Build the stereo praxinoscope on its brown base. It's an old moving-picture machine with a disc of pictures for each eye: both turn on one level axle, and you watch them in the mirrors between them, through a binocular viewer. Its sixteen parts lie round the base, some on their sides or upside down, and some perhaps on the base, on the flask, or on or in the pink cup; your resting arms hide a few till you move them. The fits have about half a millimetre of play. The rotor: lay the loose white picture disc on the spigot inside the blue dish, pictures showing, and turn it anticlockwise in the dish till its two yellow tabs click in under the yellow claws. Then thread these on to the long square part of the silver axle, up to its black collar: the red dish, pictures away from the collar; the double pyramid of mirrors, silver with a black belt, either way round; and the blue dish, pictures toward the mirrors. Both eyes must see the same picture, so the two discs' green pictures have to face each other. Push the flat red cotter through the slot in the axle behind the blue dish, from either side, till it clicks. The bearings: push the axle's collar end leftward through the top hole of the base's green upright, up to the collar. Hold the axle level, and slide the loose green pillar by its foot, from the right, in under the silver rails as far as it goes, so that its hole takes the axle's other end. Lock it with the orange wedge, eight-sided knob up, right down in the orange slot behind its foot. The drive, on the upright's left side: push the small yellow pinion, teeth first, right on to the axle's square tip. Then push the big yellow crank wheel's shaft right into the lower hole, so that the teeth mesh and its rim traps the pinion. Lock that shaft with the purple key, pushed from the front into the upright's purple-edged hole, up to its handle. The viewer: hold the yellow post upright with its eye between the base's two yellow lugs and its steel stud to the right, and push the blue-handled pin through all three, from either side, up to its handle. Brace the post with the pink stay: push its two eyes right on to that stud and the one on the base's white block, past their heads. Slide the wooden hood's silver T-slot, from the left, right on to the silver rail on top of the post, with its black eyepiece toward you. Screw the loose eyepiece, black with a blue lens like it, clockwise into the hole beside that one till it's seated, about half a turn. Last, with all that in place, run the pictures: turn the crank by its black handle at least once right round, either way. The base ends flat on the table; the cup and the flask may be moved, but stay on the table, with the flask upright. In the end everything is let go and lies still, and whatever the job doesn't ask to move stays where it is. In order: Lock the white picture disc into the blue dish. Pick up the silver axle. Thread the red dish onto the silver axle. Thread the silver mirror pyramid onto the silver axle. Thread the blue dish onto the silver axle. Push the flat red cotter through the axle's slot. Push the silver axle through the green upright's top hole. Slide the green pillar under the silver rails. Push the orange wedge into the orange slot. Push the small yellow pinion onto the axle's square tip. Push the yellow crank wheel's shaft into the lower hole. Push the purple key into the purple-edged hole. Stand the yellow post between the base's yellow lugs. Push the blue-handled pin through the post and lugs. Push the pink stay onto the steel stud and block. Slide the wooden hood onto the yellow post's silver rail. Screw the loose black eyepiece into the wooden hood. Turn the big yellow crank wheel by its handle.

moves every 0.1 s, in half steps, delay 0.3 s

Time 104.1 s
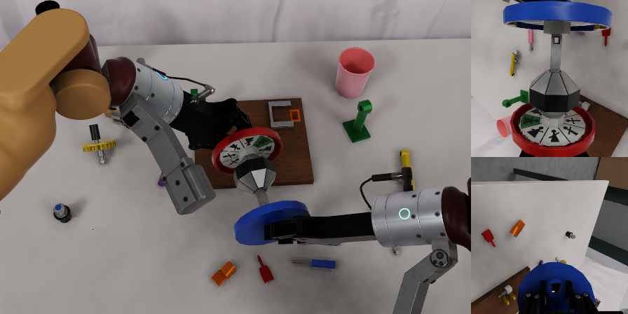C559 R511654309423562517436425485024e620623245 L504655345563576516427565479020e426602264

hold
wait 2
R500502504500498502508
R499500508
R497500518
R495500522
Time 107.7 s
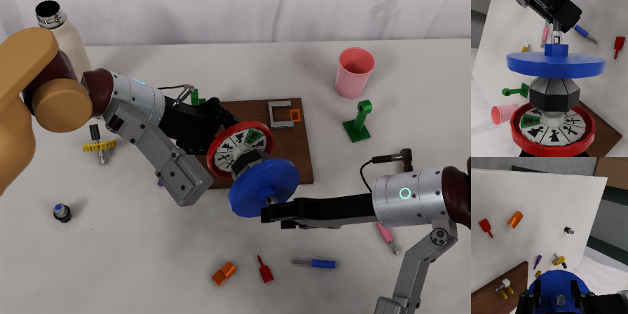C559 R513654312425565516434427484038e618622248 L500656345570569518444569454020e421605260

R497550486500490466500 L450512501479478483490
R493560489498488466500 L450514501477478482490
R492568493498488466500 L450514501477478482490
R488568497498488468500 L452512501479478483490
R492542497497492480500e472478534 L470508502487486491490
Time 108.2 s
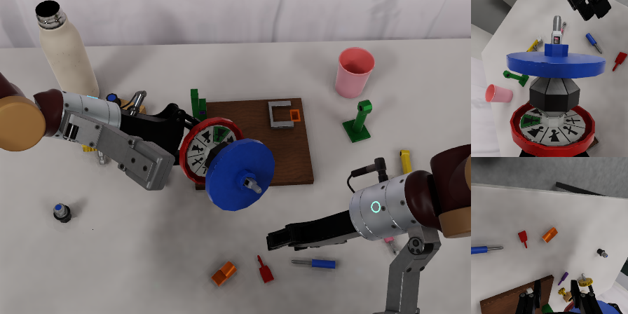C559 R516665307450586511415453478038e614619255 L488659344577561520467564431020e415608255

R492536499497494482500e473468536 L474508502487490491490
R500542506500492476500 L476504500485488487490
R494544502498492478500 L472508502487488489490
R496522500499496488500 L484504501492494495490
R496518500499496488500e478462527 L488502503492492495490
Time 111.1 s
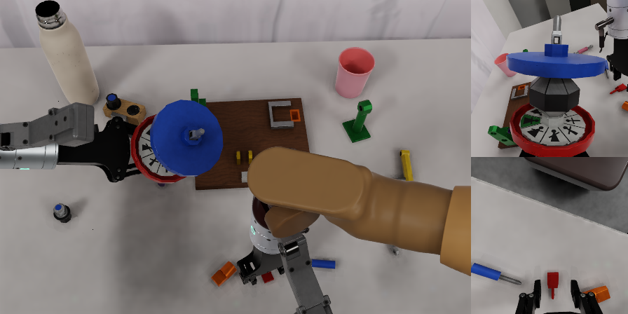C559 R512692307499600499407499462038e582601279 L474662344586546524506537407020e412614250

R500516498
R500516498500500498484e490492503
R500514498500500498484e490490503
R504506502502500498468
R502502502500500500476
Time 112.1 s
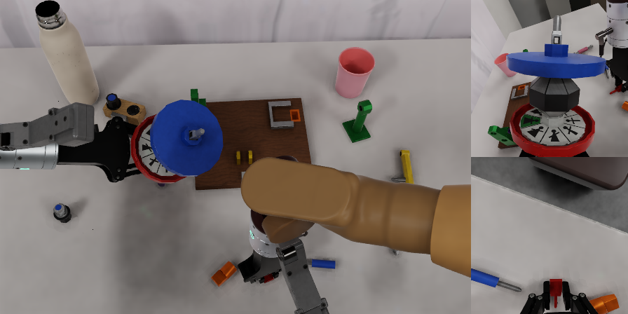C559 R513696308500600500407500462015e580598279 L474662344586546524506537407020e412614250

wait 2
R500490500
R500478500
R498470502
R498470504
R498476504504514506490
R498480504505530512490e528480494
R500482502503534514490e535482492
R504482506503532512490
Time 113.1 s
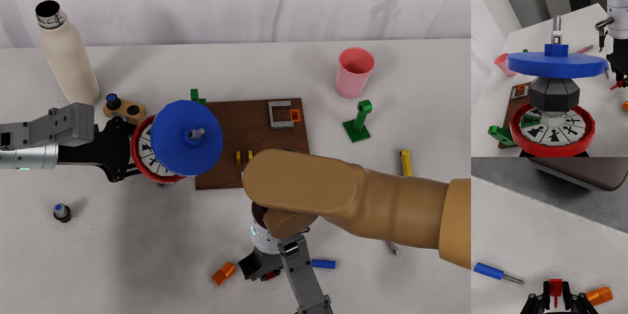C559 R513691308499600501406499466015e582596279 L474662344586546524506537407020e412614250

R502482506503532514490 Le500488504
R498478506503532516490 Le500486506
R498478504501534518490
R498478504499534518490
R500478504497532516490
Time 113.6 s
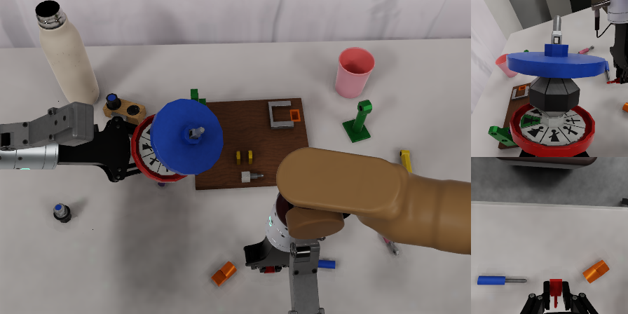C559 R513687309487599506401487497015e591594277 L474662344586546524506537407020e412613250

R498476506497532516490
R497476508497532518490
R499476508497532518490
R501474508497532518490
R499474508495532520490
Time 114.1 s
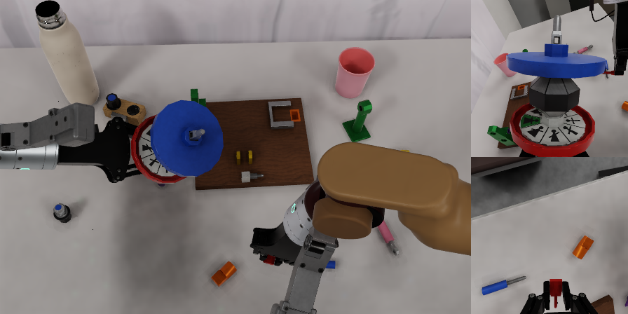C559 R513681311474596510408472528015e600595273 L474662344586546524506537407020e411613250

R499474510495530520490 L500496500514496497490
R499474510493530520490 L502494498528492494490
R499472510493530520490 L505498486530490494490
R501470512493530520490 L509492483530490496490
R499470510491530519490 L511486479532490496490e469494456
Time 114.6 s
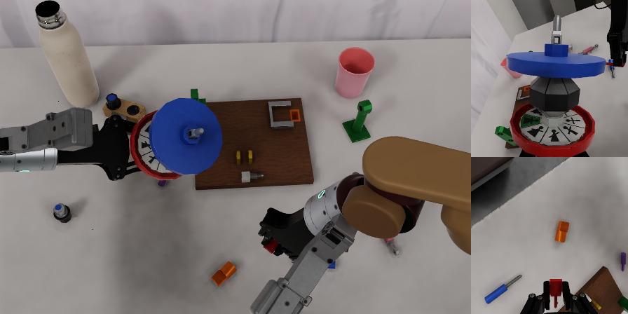C559 R513674313462591515426460554015e607597268 L474661345585541532511547412020e409613246

R499470512491530519490 L514484477532490496490
R499470512491530519490 L512486471528490498490
R501470512489528521490 L512482469528488498490
R501470512489528521490 L514478469530488500490
R503472514489528521490 L516476469530488500490
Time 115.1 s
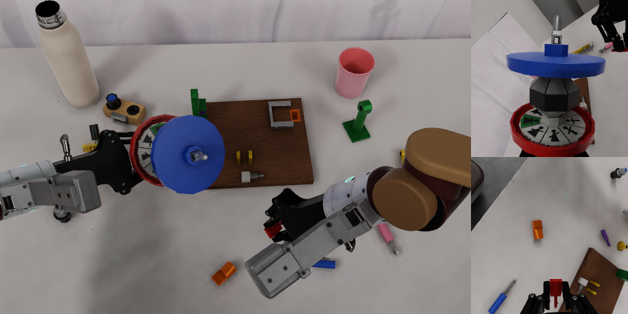C559 R513667316451585520452455575015e613599263 L475657341581526552521571433020e401612235

R499470512487526521490e515524481 L514474469528486500490
R501470512485528521490e513524481 L512476467528484502490
R499470512484526523490 L514474467528482502490
R501472512487526521490 L516474467528482502490
R503472514485526521490 L514476469528484504490
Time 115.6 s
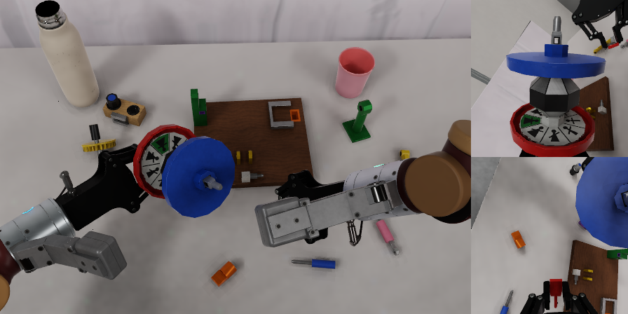C559 R513659319441577523482459590015e618603258 L476650334572509569528587459020e396611225

R501472512484524523490 L512478469526482504490
R503472514484524523490 L512480471526480504490
R503474512482522523490 L514480471526480504490
R501472512482522523490 L514484473524480506490
R503474514480522523490 L514486475524480506490
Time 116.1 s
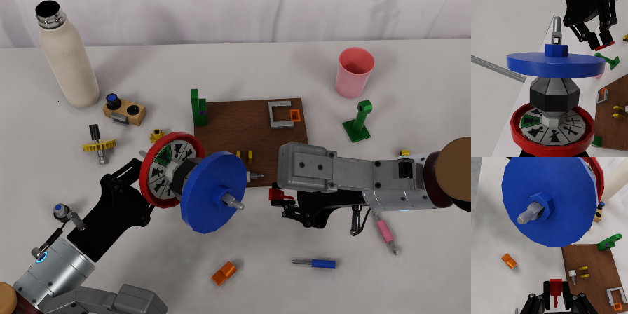C559 R513652322432569527508471595015e620606255 L478643329559493580530595486020e395612221

R503474512480522523490 L511488479524478506490
R503476512480522523490 L509490483522476505490
R501476510480520523490 L509494487522476505490e520546505
R501478510480518523490 L507496490522476507490e524552506
R503478510478518525490 L500500496512486505490
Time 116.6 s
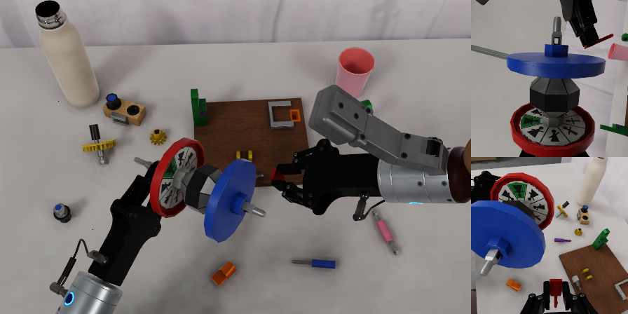C559 R513644325424557530533495594015e622610251 L479638323540474588523596517020e397618221

R503480510478518525490
R503482510478518523490
R503482508476516524490
R504482506476514524490e497526488
R503484508478514525490e497528486
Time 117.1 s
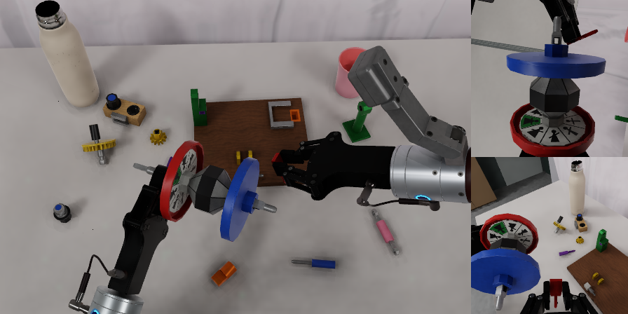C559 R513638327417546532546523586015e623614248 L480638322532468589518594528020e400625222

R498484506476514524490
R498486504476514524490
R498486502476512524490
R498490500474510524490
R500490502476510526490
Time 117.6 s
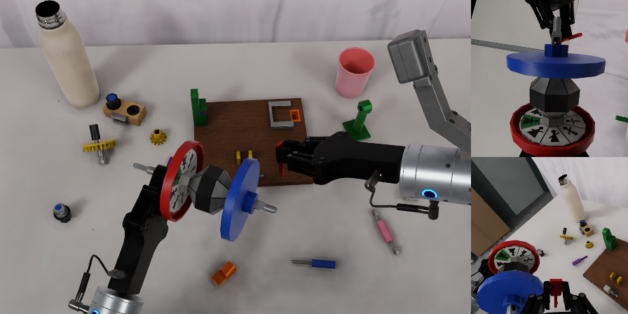C559 R513633328412533535548551572015e622619245 L480638322532467589517594528020e400625222

R500492502476508526490
R498496500474508524490
R498496500474508524490
R496498496474506526490
R496500496474506526490
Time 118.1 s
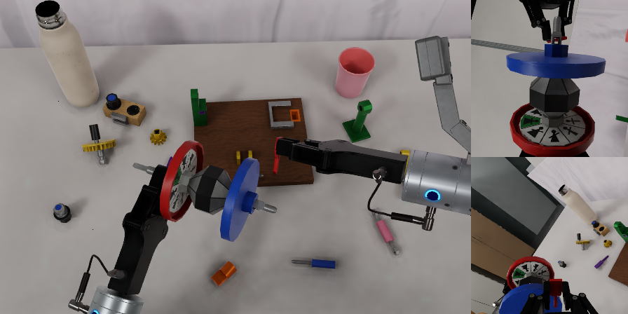C559 R513630328409520536538576553015e622623242 L480638322532467589517594528020e400625222

R496502494474504524490
R497504492474504524490
R500504496485502515490
R500504498496500504490
hold
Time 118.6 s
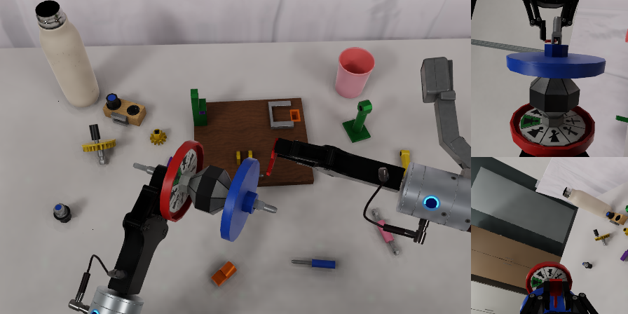C559 R512630326407507537519593531015e622626239 L480638322532467589517594528020e400625222

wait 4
R496502494
R495504488
R495506486
R497508486
R495508486
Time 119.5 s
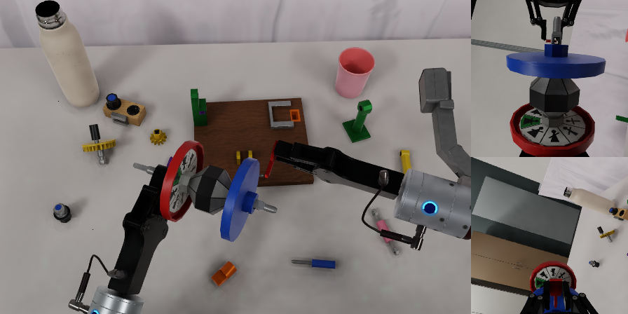C559 R511630325407506537517594529015e622627238 L480638322532467589517594528020e400625222

R495508486
R497508490
R498506494
R500504496
R500504498
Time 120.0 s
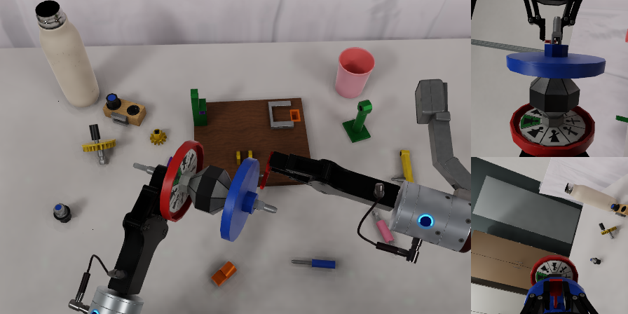C559 R510631322407505537517594529015e622627237 L480638322532467589517594528020e400625222

R502504500
R500504500
hold
hold
hold
hold
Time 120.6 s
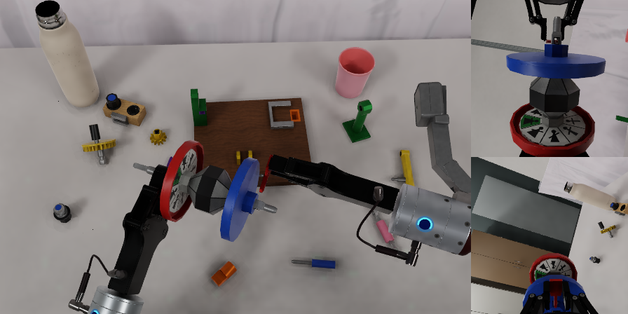C559 R510632322407506537517594529015e623627236 L480638322532467589517594529020e400625222

R496502494498496498490
R495504490496492498490
R496502494498494498490
R496500498
R496500496
R496500494
R495500492
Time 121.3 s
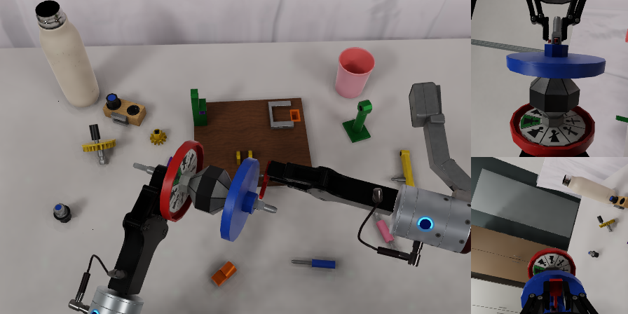C559 R509633320406508533518594528015e622627237 L480638322532467589517594529020e400625222

R497502492
R497504492
R497504492
R497504492
R496504494
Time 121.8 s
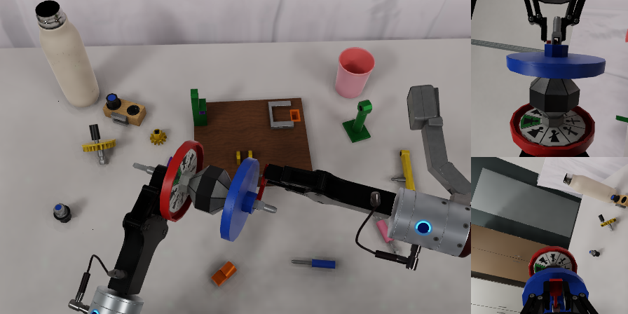C559 R509633319406508533518594529015e623627237 L480638322532467589517594529020e400625222

R496502496
R498500496
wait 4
R498502494500504502490
R497504490502506502490
R495504486502506502490
R495504486500506502490
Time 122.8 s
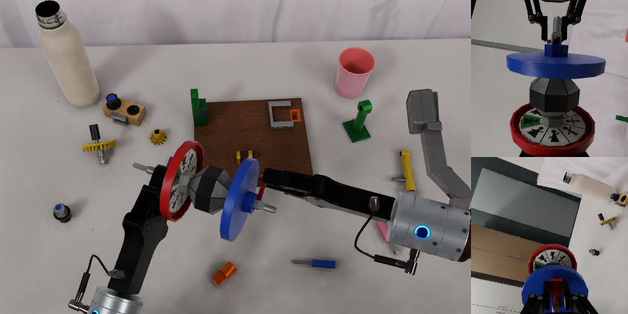C559 R509633318407507535518594528015e623627235 L480638322532467589517594528020e400625222

R495506486500506502490
R495504486502508502490
R495504486502508504490
R495506484502506504490
R495506484502506502490
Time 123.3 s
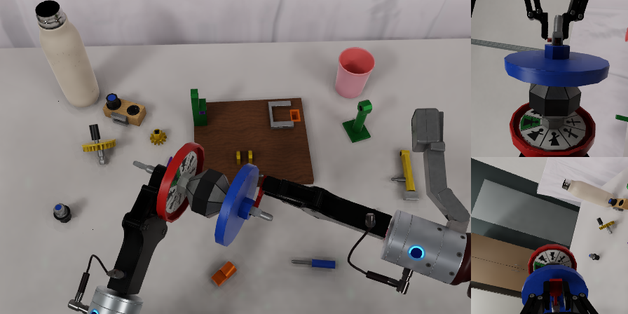C559 R508634316409505542518594528015e624628232 L480638322531467589517594528020e400625222

R495506484500506502490
R491506483
R491506485
R493506487
R493506487
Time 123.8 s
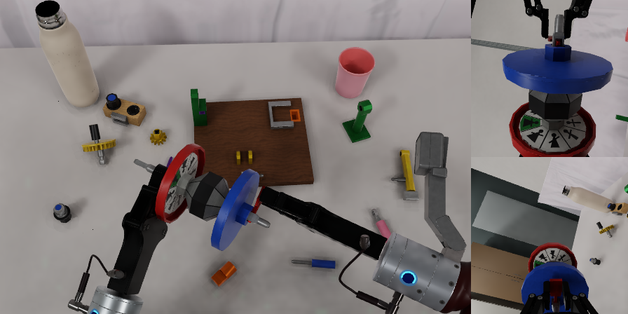C559 R507635313412502547518594528015e625629229 L480638322531467589517594529020e400625222

R493504489
R491506487
R491506483
R491506485
R491506487
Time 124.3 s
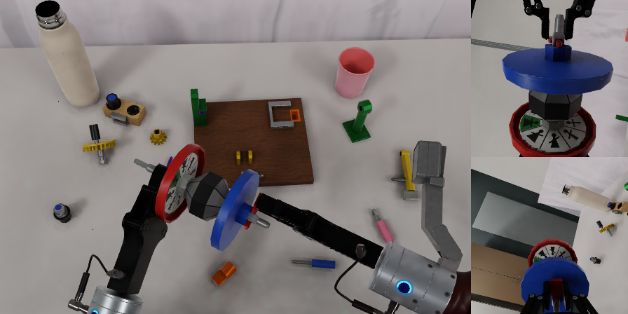C559 R507636312412502548518594529015e625629228 L480638322531467589517594528020e400625222

R491506487
R491506487
R491504487
R491504487
R491504487
R491504487
R491504487
R491504487
R491504487
R491504487
R491504487
R491504487498496500516
R491504487498496500516
R493504489498498500512
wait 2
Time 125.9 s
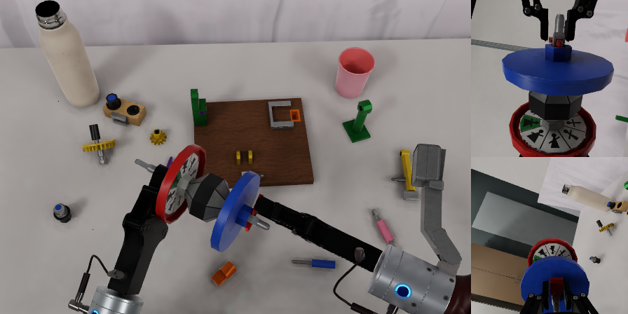C559 R505636309412503547518594528028e625629228 L481638322532467589518594528020e400625222

hold
hold
R512500495
R523500490
R531500488
R531498486
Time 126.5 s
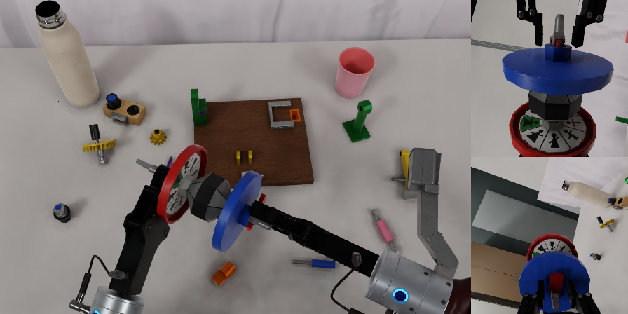C559 R506637309412503547518594528029e626628227 L480638322532467589518594528020e400625222

R547504487509502489505 L503494508494496500490
R565508486517502479505 L507490517488494501490
R551506491513502483500 L509484509494496502490
R548514505511502483500 L513498519490492503490
R557520516515502479500 L522516536480488505490
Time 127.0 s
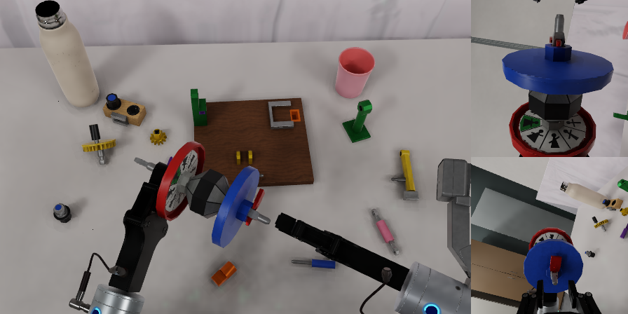C559 R516637305412506548524591534033e631620222 L481637324529472591516596524020e401625223

R559522520515502481500 L524510532484492501490
R552524528513502483500 L524512536486492501490
R554530536513502481500 L525522546482490505490
R554526538513502483500 L525520546482490505490
R551528544511502485500 L525522548482490503490
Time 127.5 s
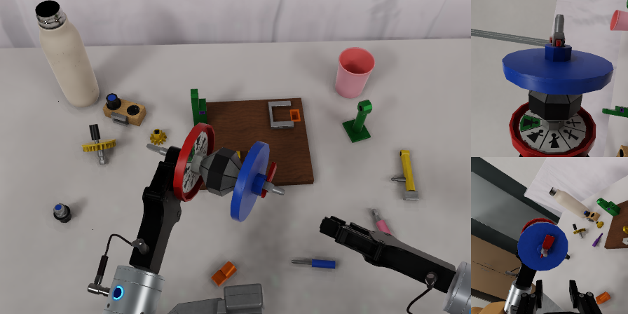C559 R529643308414514550539581543034e635610218 L484641332521487597511599511020e404627229

R549530547511500483500 L529530552482490503490
R543528545511500485500 L527528550484490505490
R541526547511500487500 L525530552484490505490
R541530551511500485500 L526532556482490505490
R539528551511500487500e487532517 L525530552484490505490
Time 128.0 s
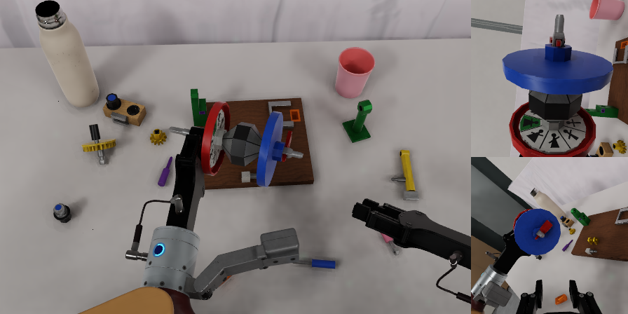C559 R541651318417522552550569552034e635612220 L490648345512505599507600494020e414630241

R535528552511498487500e483534521 L523528552484490505490e553508540
R536530557511500487500 L522534554482490505490e557504540
R534526554511500487500 L520530554484490505490
R530528554509498487500 L518530553484490505490
R530528558509498485500 L516534555482488505490
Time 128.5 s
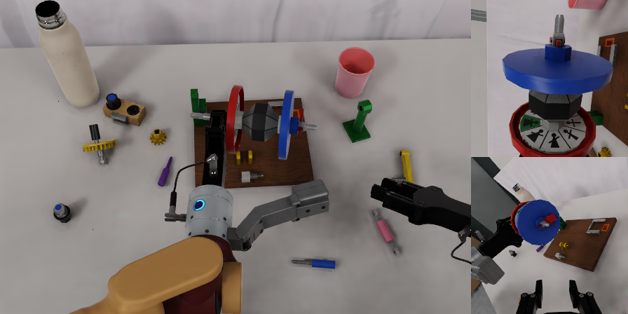C559 R551660331420528553558556559034e631618225 L496658358502523597504597477020e427631253

R528526556511500487500 L515532551481490507490
R524526556511498487500 L511530549481490507490
R524530560509498485500 L509532547480488505490
R522524560511498485500 L509530543482490505490
R518526559511496483500 L503526538481490507490
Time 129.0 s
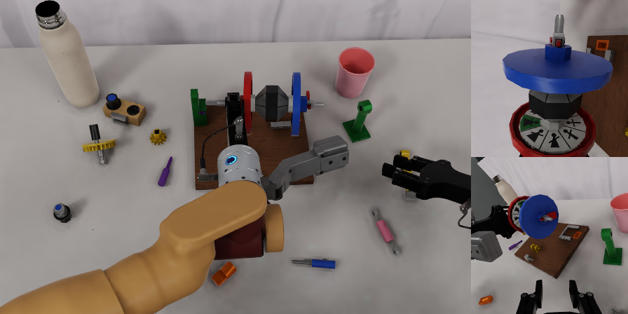C559 R558669344423534554564542564034e626623234 L500667371491540591503592460020e443627263

R516528563511496481500 L496526536480490507490
R514524561511496483500 L496520534483490507490
R508520555511496483500 L485510519492494503490
R503516548511496483500 L480502505
R497510540509496487500 L478500500
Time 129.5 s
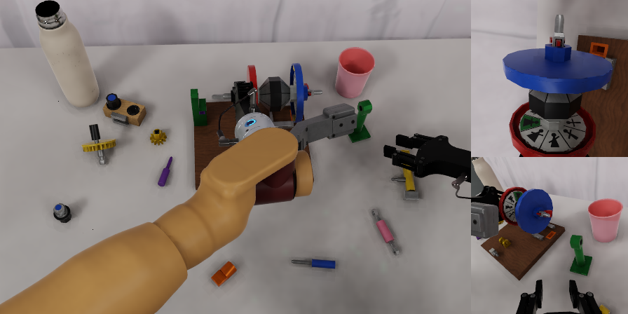C559 R563677359427541555567525570034e617626246 L501675381481555581504583444020e457622268

R500508532507496488500 L490500497
R501504518504498494500
R495500516505498492500
R493502516505498490500
R489498515505498492500
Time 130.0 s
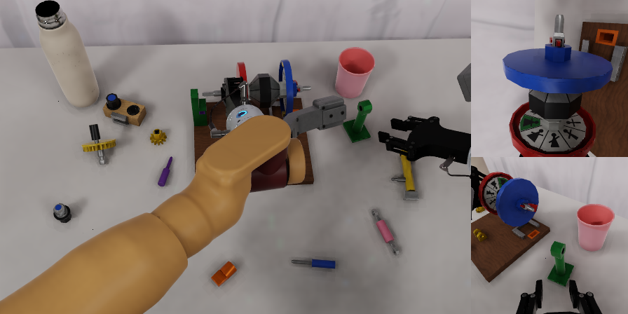C559 R563681368430546556567512573034e610626255 L497675381480556581504583444020e458620269

R493500514505498492500
R493500514505496490500
R493500514505496490500
R493500514505498492500
R497498508
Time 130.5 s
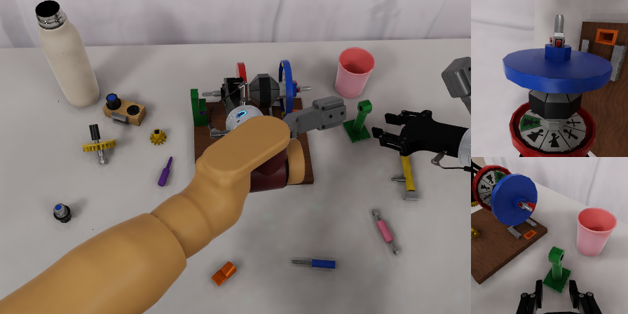C559 R561682371433549555566504575034e608625257 L498675381480556581504583444020e458620269

R500496504
hold
hold
hold
hold
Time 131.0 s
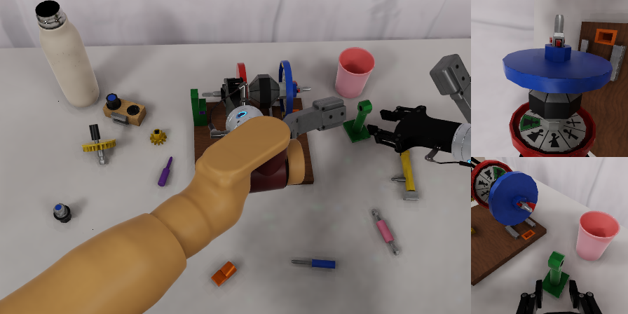C559 R560682372434551556565500576034e606625259 L498675381480556581504583444020e458620269

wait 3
L498500500
L494500500
L490500499
L490500499
L492500499
L492500499
L492500499
L492500499
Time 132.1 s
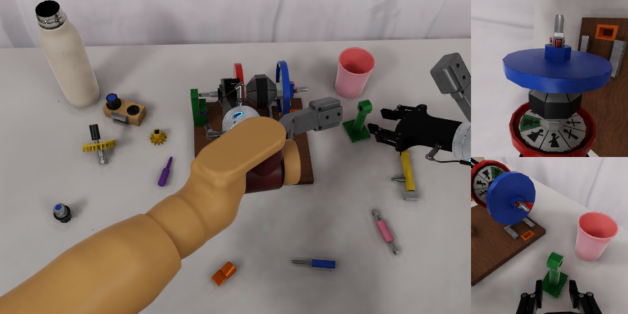C559 R560682372434551556565500576034e606625259 L496675381480556581504583444020e456620269

L490500499
L490500499
L494500500
hold
hold
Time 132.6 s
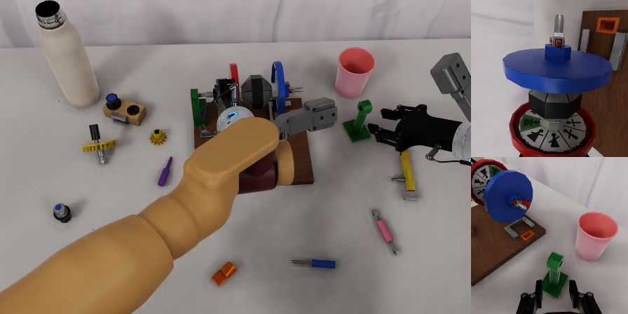C559 R560682372434551556565500576034e606625259 L494675381480556581504583444020e454620269

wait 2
L496500500
L494500500
L488500499
L486500499
L488500499
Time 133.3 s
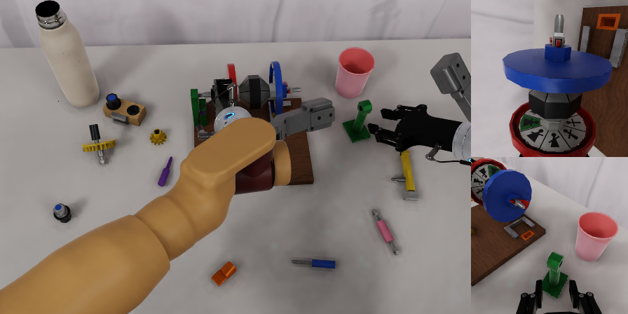C559 R560682372434551556565500576034e606625259 L493675381480556581504583444020e453620269

L492500499
L490500499
L486500499
L484498499
L490498499
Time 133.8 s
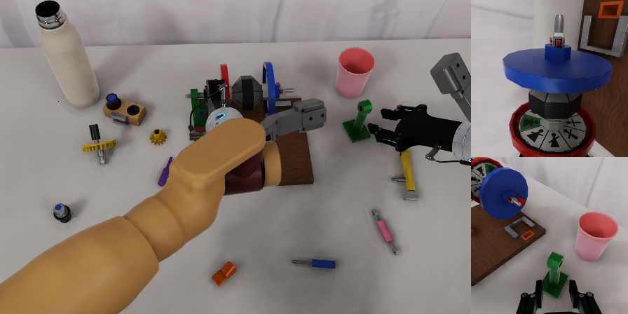C559 R560682372434551556565500576034e606625259 L490675380481556581504583444020e450620268

hold
hold
hold
hold
R491508507
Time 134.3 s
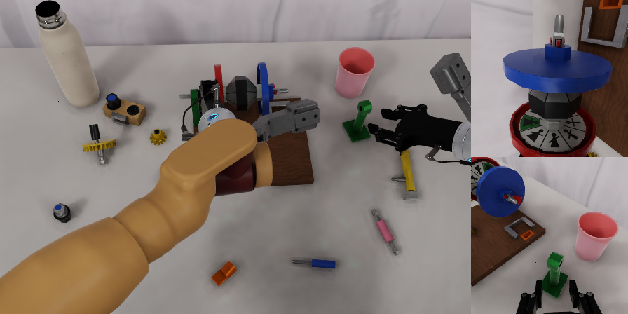C559 R560682372434551556565500576034e606625259 L488675380480556581504582444020e448620268

R485512513
R477512512
R485504507
R490504505
R489506507
R485508509
R487506507
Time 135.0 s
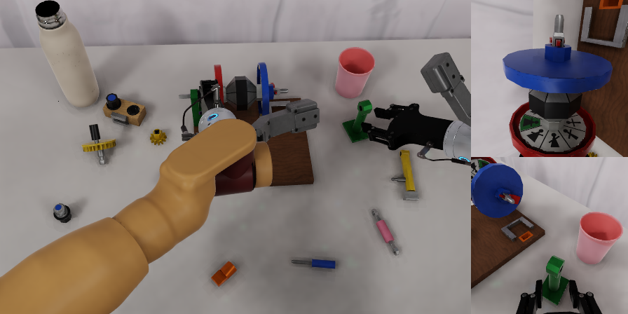C559 R558684375435551556565500576034e601625262 L488675380481556581504582444020e448620268

R487504507
R487504507
R490502505502500502466
R494500502500500502466
R496500500500500500480
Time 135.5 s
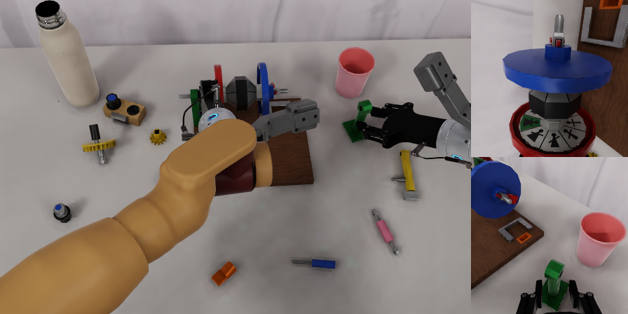C559 R556686377435551556565500576034e598625264 L488675380481556581504582444020e448620268

R496500500500500500485
R496500500500500500485
R498502500500500500485
hold
hold
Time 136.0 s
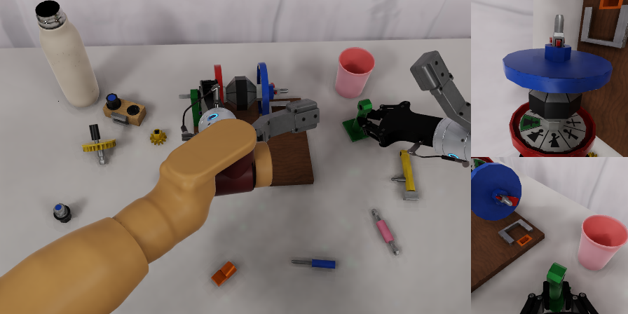C559 R555686377434550556565500576016e597625264 L488675380481556580504582444020e448620268

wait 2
R498490500
R500478500
R504472500
R504468502
R477456510502512500490
R454442521502524500490
R429460513502518502490
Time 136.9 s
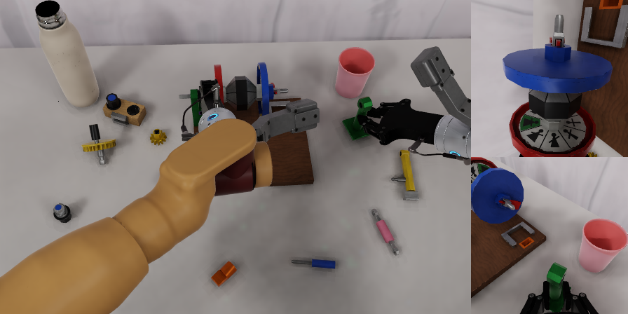C559 R555682376434551556565500576016e600625263 L488675380481556580504582444020e448620268

R429482513502514502490
R441494510500510502490
R451502509500510502490
R465512510500512500490
R464516504500508500490
